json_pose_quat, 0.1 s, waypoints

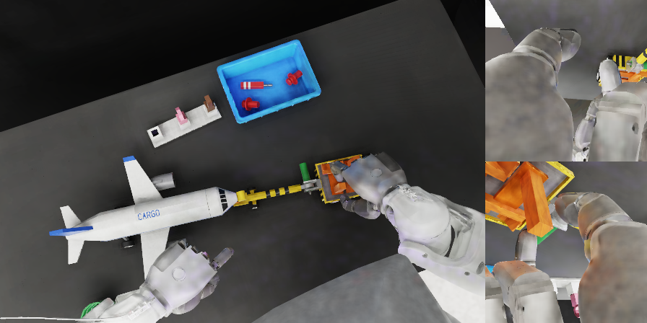R 314 -174 89, 5 13 -99, -99 17 -3, 28, tips -43 -80 195, -38 -114 195, -19 -80 96, 0 -82 92, 20 -87 81. L 253 108 136, -1 -34 -94, 71 -67 23, 26, tips -43 83 195, -40 115 196, -17 78 100, 1 80 93, 21 83 84. Camera 256 60 998, 19 -7 -98, -35 -94 0
{"right": {"position": [0.314, -0.174, 0.089], "rotation": [0.063, -0.645, 0.761, 0.033], "gripper": 0.028, "thumb": [-0.043, -0.080, 0.195], "index": [-0.038, -0.114, 0.195], "middle": [-0.019, -0.080, 0.096], "ring": [0.000, -0.082, 0.092], "little": [0.020, -0.087, 0.081]}, "left": {"position": [0.253, 0.108, 0.136], "rotation": [0.157, 0.910, 0.377, -0.073], "gripper": 0.026, "thumb": [-0.043, 0.083, 0.195], "index": [-0.040, 0.115, 0.196], "middle": [-0.017, 0.078, 0.100], "ring": [0.001, 0.080, 0.093], "little": [0.021, 0.083, 0.084]}}

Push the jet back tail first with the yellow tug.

{"right": {"position": [0.313, -0.176, 0.108], "rotation": [0.060, -0.646, 0.761, 0.033], "gripper": 0.030, "thumb": [-0.042, -0.081, 0.195], "index": [-0.038, -0.113, 0.194], "little": [0.020, -0.088, 0.081]}, "left": {"position": [0.253, 0.109, 0.135], "rotation": [0.156, 0.912, 0.373, -0.071], "gripper": 0.029, "thumb": [-0.042, 0.084, 0.195], "index": [-0.040, 0.114, 0.195]}}
